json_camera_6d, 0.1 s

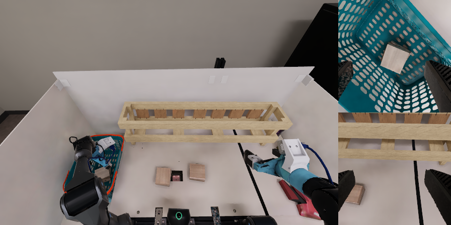R 354 155 548, -4 -18 98, 100 -4 3, 95. L -372 256 808, -7 50 86, 69 65 -32, 95. Camera 1009, -2 -67 -74
{"right": {"position": [0.354, 0.155, 0.548], "rotation": [-0.032, -0.984, -0.178, 0.999, -0.039, 0.033], "gripper": 0.095}, "left": {"position": [-0.372, 0.256, 0.808], "rotation": [0.725, -0.568, 0.389, 0.685, 0.653, -0.323], "gripper": 0.095}}

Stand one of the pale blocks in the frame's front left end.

{"right": {"position": [0.354, 0.155, 0.548], "rotation": [-0.032, -0.984, -0.178, 0.999, -0.039, 0.033], "gripper": 0.095}, "left": {"position": [-0.396, 0.286, 0.836], "rotation": [0.801, -0.453, 0.391, 0.590, 0.706, -0.391], "gripper": 0.095}}
